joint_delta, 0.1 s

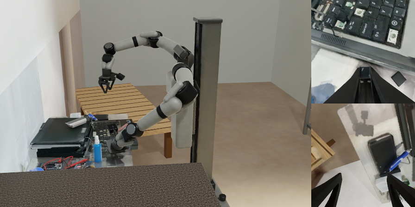R joints -112 52 -109 -70 -1 -62 -56, 428 -294 177, 0 0 -100, 42 91 0, 67. L joints -66 78 -87 -105 44 -4 -37, 419 203 14, 23 -66 -72, -95 -32 0, 16. Torso joints 309. Base. Camera 454 1825 855, -14 -93 -34, -99 15 0

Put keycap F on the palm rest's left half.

R500500500500500500500501 L478513500482508515485496 B500500500
